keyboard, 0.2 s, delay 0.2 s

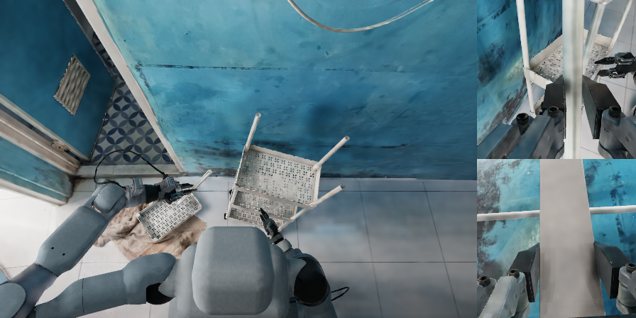R 123 1255 234, -50 1 87, 9 -99 6, 44. L -155 995 273, 83 49 26, 35 -10 -93, 15. Camera 1574, 1 93 37, 100 -1 0

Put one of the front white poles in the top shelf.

R> x44 L> a11 f27 s2 k1 q1 j3 x15
